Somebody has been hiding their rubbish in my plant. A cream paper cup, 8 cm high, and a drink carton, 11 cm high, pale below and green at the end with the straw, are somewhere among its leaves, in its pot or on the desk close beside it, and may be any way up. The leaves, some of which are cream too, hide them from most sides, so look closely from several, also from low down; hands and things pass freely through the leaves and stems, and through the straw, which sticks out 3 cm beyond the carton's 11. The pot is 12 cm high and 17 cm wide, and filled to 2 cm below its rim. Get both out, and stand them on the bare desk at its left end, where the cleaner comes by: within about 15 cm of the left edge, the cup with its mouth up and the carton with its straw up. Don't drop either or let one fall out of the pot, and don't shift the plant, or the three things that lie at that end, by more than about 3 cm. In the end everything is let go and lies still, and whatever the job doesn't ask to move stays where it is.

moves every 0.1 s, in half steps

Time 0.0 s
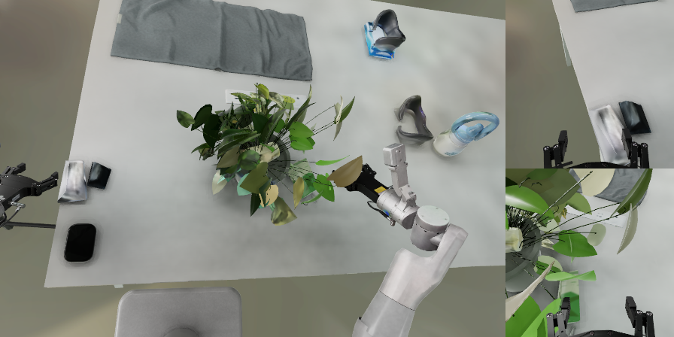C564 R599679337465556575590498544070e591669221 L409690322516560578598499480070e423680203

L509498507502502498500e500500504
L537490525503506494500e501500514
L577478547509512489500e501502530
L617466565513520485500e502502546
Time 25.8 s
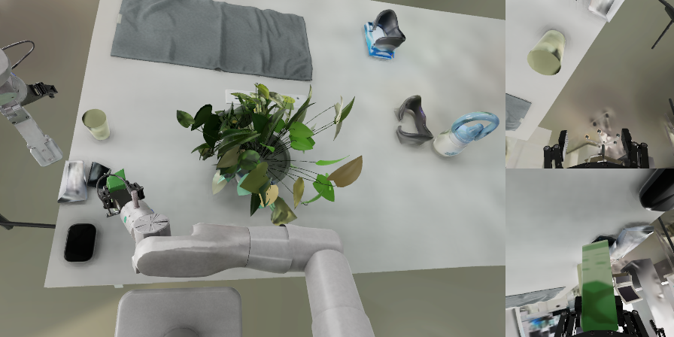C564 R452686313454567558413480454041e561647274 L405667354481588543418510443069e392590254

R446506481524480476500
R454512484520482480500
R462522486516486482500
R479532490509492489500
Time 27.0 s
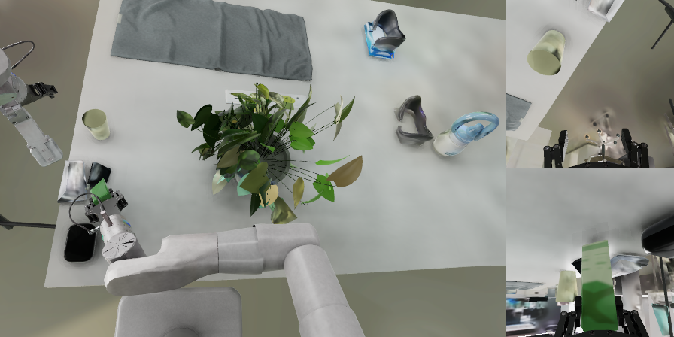C564 R443697310456565562418500442040e550646275 L405667354481588543418510443069e392590254

R498514498
R498510498
R498506498
hold
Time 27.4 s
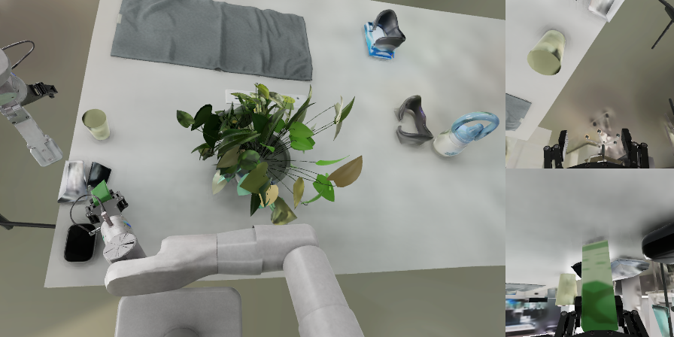C564 R443698310456565562418500442040e550647274 L405667354481588543418510443069e392590254

hold
hold
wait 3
R500500500500500500530
R500500500500500500530
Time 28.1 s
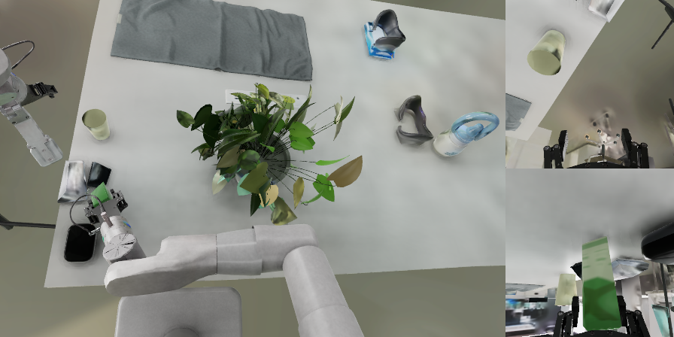C564 R443699310456565562418500442056e550647274 L405667354481588543418510443069e392590254

R500500500500500500522
R500500500500500500506
hold
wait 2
R505490491
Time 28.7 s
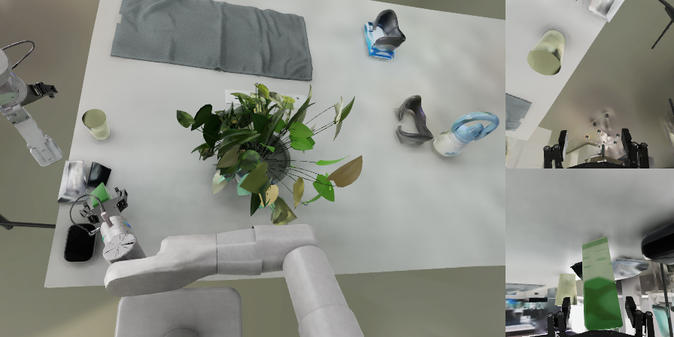C564 R443698310456565562418500442070e550647274 L405667354481588543418510443069e392590254

R510482483
R515472472
R521464468
R521456466
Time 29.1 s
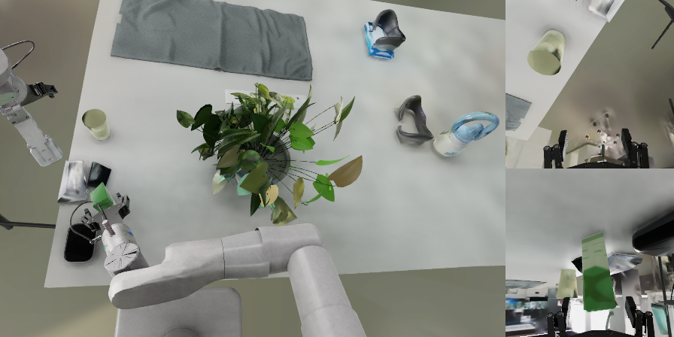C564 R446693304457565562418500442070e553647275 L405667354481588543418510443069e392590254

R523450468
R518454474
R514460479
R509476489
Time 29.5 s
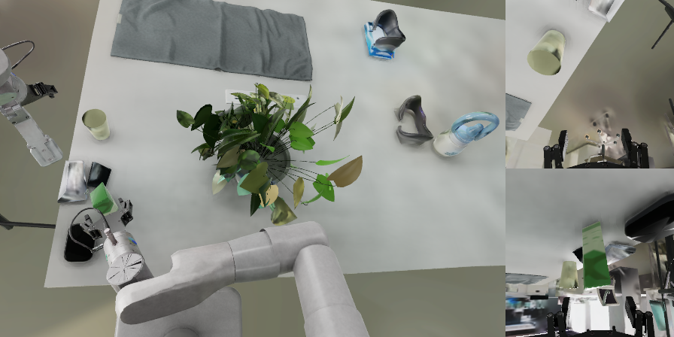C564 R449685299456565562418500442070e555646275 L405667354481588543418510443069e392590254

R504490498
R502498502
hold
hold
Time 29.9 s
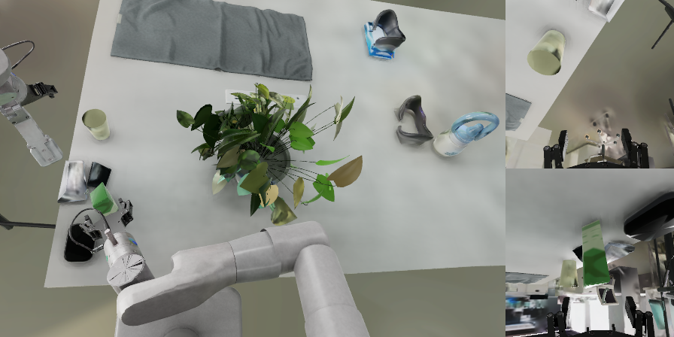C564 R449685299456565562418500442070e555646275 L405667354481588543418510443069e392590254

hold
hold
hold
hold
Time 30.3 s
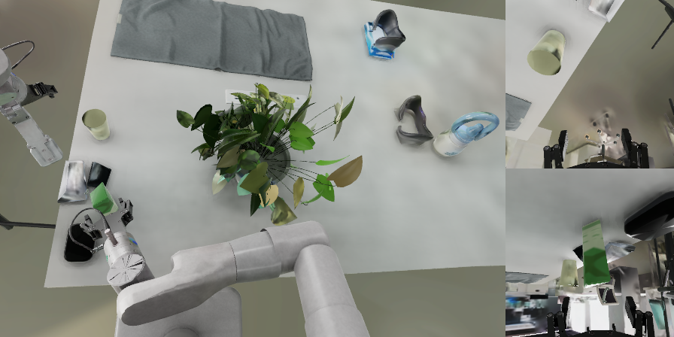C564 R449685299456565562418500442070e555646275 L405667354481588543418510443070e392590254

hold
hold
hold
hold
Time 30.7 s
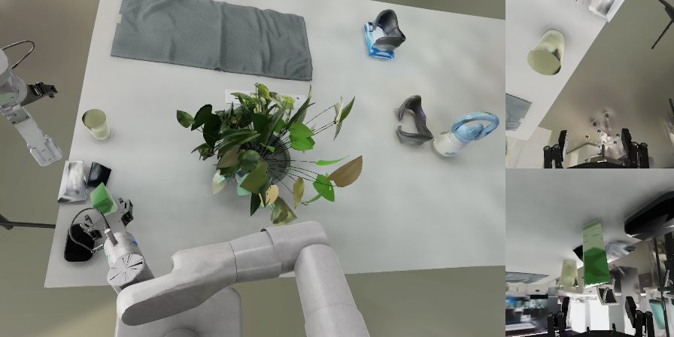C564 R450685299456565562418500442070e555646275 L405667354481588543418510443070e392590254

done
